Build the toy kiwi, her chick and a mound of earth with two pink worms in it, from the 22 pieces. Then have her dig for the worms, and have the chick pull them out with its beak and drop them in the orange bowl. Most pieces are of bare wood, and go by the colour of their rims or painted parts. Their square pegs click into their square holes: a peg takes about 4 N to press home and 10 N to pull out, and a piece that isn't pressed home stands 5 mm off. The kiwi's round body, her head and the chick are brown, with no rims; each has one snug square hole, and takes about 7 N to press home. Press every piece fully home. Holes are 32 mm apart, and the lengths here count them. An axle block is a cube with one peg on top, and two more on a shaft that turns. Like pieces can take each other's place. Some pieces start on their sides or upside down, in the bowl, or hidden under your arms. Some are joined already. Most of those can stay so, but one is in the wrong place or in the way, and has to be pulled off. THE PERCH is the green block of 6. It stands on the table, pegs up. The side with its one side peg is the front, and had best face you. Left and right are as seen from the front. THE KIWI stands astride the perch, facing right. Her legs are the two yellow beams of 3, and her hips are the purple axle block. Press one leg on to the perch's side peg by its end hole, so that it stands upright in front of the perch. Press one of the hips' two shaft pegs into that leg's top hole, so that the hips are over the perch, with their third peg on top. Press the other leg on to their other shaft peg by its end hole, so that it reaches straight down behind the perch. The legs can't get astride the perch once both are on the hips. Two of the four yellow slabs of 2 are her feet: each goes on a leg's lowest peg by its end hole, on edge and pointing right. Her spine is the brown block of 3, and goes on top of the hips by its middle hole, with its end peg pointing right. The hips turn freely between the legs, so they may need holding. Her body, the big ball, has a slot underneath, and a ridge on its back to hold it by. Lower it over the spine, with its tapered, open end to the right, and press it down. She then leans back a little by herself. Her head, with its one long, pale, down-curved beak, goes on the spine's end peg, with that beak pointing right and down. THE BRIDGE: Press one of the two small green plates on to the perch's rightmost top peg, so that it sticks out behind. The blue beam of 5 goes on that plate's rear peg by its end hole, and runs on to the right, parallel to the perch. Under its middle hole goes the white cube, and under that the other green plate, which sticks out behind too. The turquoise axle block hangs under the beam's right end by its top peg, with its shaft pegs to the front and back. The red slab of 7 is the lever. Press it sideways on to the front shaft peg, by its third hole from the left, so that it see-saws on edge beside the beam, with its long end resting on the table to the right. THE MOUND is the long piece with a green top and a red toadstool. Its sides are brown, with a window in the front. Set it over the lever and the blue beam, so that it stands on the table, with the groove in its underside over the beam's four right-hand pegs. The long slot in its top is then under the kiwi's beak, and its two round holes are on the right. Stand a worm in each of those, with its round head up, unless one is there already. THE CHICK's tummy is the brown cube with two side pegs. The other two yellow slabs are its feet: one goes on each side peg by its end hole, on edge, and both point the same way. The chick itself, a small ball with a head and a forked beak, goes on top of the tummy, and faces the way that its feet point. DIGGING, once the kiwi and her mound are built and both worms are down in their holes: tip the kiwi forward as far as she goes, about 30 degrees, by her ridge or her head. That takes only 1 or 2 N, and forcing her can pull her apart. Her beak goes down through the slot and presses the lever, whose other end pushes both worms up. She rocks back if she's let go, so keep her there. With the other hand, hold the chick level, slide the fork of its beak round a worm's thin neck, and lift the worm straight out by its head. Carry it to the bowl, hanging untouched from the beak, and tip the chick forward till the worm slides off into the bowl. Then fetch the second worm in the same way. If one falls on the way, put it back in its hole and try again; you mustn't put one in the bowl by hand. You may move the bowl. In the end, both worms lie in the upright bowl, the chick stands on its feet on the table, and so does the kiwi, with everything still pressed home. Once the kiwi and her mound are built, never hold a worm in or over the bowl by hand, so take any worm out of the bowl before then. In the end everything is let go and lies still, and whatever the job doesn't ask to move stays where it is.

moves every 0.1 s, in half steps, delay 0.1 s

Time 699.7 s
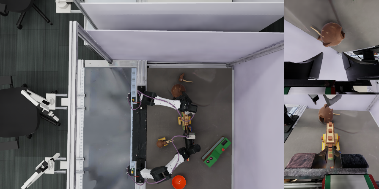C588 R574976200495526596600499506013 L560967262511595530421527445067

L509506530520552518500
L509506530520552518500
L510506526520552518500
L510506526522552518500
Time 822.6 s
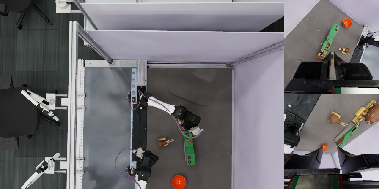C588 R509945145526594522565466568052 L572929192528552419414476455007

R474512496500510478500 L435566443501530536493
R476508496504510476500 L431562445501530538493
R478508496506508474500 L433558449501528536493
R478506498509506474500 L425558449501530538493
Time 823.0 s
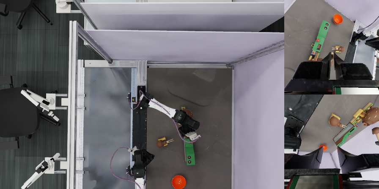C588 R501948147534591524560460569052 L561934182508552415411465470007

R480504498511506472500 L421558452503530538494
R482500500513506474500 L425552457503528536494
R488498508515504474500 L421552460503530538494
R494498516513504474500 L415552462503530540493
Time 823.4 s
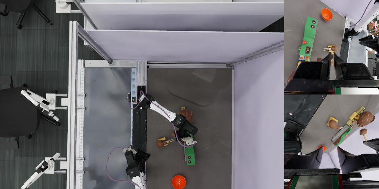C588 R496949148540587530555451568052 L552937175493551414412457482007

R502498516510504476500 L429546471505524536493
R513500536504500474500 L436544475507522534493
R525498554500498474500 L444538481507518532493
R543500569493496472500 L458534489507514528493
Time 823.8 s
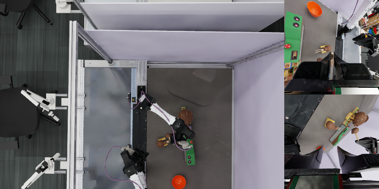C588 R494949152547582534550444566052 L542940170478549416415448492007

R559500577485494472500 L468532493506510524493
R559496567488492474500 L480530498506506520493
R563492565486488476500 L486530500508504518493
R567488567486486478500 L488530500508504516493
